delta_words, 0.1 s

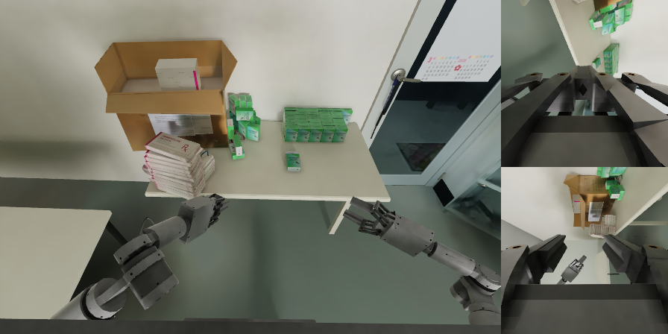R 306 622 391, -82 1 58, 1 100 0, 55. L -80 620 403, 34 64 68, 29 -76 57, 0. Base. Camera 932, 0 75 67, 100 0 0

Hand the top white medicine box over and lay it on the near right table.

R right 0 tipaway 0 close 1 L right 0 tipaway 0 B509504501
